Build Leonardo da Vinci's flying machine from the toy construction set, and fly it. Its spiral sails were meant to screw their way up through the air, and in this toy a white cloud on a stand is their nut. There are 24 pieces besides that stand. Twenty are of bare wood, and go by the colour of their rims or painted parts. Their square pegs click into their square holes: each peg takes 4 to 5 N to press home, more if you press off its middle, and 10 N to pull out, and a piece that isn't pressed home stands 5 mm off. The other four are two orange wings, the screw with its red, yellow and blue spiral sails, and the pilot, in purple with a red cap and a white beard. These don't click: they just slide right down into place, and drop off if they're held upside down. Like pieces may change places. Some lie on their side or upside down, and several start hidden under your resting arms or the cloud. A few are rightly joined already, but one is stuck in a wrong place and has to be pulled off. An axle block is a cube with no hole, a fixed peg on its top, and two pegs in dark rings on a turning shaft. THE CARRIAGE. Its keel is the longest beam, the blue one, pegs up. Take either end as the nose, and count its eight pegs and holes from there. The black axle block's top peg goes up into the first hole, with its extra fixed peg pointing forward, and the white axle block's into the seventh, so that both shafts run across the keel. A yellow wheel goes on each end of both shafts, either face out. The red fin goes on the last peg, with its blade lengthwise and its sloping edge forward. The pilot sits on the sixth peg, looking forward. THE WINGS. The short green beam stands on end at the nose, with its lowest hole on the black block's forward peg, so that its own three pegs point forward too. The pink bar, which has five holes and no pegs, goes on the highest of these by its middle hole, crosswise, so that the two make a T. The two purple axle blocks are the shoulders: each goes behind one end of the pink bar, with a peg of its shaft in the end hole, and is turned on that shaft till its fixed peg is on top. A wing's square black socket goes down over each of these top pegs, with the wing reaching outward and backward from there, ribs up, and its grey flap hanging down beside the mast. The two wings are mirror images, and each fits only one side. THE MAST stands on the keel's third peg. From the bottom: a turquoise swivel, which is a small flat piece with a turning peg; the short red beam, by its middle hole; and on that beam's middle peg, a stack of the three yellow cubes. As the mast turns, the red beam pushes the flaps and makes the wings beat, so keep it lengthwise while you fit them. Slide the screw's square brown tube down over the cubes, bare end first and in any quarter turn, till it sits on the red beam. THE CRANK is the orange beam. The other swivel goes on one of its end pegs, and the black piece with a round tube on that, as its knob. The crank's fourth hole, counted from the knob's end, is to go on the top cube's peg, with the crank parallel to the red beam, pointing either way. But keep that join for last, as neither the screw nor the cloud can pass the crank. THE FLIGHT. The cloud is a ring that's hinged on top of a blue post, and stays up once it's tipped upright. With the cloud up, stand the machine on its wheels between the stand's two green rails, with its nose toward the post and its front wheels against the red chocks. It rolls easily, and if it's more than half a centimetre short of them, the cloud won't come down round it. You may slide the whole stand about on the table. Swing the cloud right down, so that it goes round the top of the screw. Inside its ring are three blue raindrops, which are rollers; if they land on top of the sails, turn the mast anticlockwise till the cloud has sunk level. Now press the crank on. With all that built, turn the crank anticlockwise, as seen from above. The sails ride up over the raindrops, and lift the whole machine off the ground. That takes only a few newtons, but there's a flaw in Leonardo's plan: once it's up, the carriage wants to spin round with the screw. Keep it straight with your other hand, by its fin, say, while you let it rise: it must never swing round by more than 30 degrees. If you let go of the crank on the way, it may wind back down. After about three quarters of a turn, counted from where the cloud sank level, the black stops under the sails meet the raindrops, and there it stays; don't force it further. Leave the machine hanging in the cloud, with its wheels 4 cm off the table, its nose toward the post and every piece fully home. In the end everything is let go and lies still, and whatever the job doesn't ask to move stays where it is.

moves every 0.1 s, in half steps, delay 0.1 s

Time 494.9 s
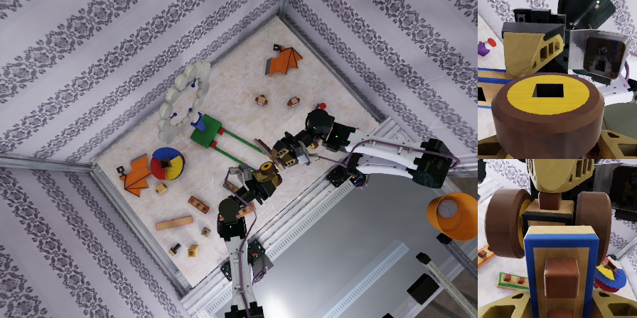C583 R527680267423512438442445561031 L526673258581503559532414460043

R489496485
R489496488
R492498488
R492502488
R494508485
R496514483497500500490
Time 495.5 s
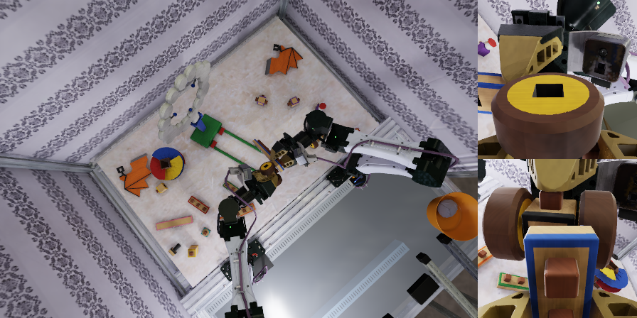C583 R526680267423513438442446560031 L526673258580503559532414460043

R497514485
R499518483
R500522482
R500526482
R501528480
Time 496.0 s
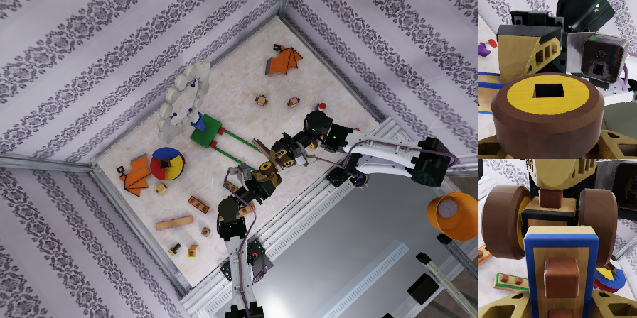C583 R526680267422512438443444561031 L526673258580503560533414460043

R502528478497498495490
R504530477495498493490
R504530477495498493490
R504530477495498493490
R504528477494496492490
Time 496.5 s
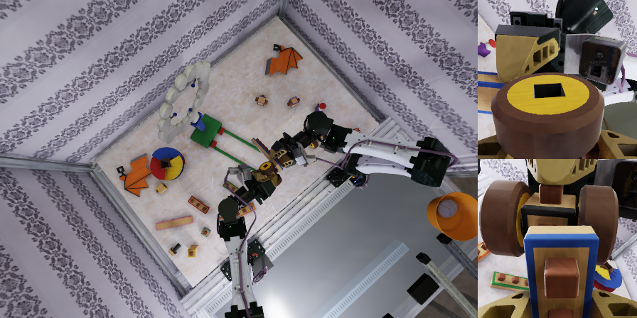C583 R526681267421511439445443561031 L526673258580503560533414460043

R505526475494496492490
R505526475494494492490
R505526475494494492490
R505526475494494492490
R505526475494494492490
R512526479494494492490
R518528484495494491490
R527520483488506498490
R534514481483518504490
R532498480483530511490
R518464484485536524490 L496500502
